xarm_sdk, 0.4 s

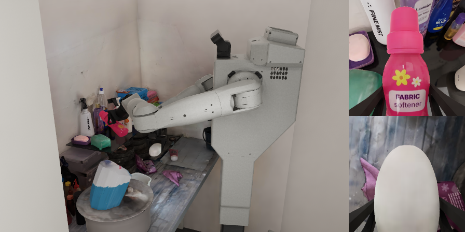R 465 -232 190, 3 34 -94, 99 -13 -2, 75. L 695 -152 395, 60 -38 -70, -55 -84 -2, 57. Base. Camera 160 1580 1077, 10 -93 -34, -99 -10 0
right.set_servo_cartesian([465.0, -232.2, 190.1, -178.7, -19.9, 82.0])
right.set_gripper_position(708)
left.set_servo_cartesian([695.2, -151.7, 395.1, -178.4, -45.4, -34.3])
left.set_gripper_position(539)
base.move(0.0, 0.0, 0.0)

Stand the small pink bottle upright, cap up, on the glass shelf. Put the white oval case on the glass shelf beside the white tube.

right.set_servo_cartesian([468.0, -257.9, 231.9, -179.3, -20.0, 81.0])
right.set_gripper_position(328)
left.set_servo_cartesian([689.5, -151.7, 400.1, -179.4, -53.2, -33.1])
left.set_gripper_position(158)
base.move(-0.1, 0.0, 0.0)
